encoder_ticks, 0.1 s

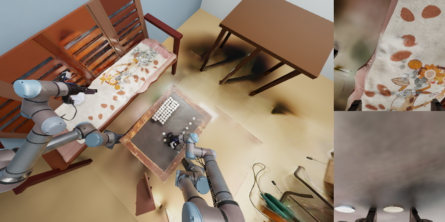R joints 101 -89 144 -125 -38 -115, 198 -90 14, -36 73 -58, -90 -44 0, 45. L joints 72 -127 113 -102 -81 -16, 370 539 352, 48 1 -87, -1 100 1, 88. Camera 250 -94 989, 23 9 -97, 34 -94 0
3194,1035,3689,629,1610,743,45,2868,603,3329,883,1130,1869,88

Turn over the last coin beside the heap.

3194,1035,3689,629,1610,742,41,2868,603,3329,883,1130,1869,88
